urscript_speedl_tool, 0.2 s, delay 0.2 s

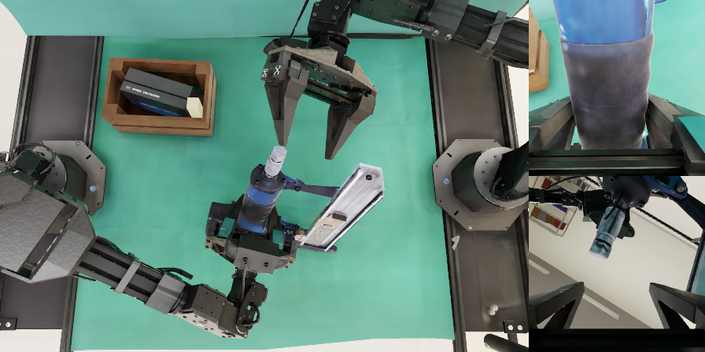R 58 428 129, -25 23 -94, 85 51 -10, 68. L -8 630 77, 18 35 92, 96 13 -24, 49. Camera 781, 1 98 20, 100 -1 0

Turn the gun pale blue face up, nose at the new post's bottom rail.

speedl(in_tool([0.135, 0.003, 0.029, 0.04, -0.16, 0.40]), a=5) # right
rq_move(0) # right
speedl(in_tool([-0.007, 0.000, -0.048, 0.03, 0.32, -0.01]), a=5) # left
rq_move(229) # left
